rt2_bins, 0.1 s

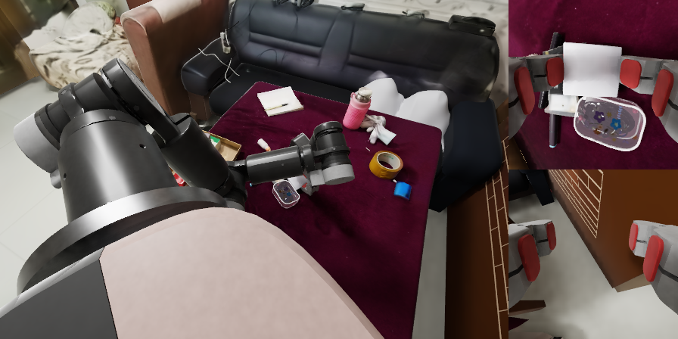R 538 -417 40, 75 -1 -66, -1 -100 1, 106. L 471 435 30, 22 31 -93, 3 -95 -31, 56. Base. Head 58 52. Camera 42 66 776, 33 52 -79, 85 -53 0

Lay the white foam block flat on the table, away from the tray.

0 128 128 128 128 128 128 0 128 128 128 128 128 128 124 128 128 128 128 128
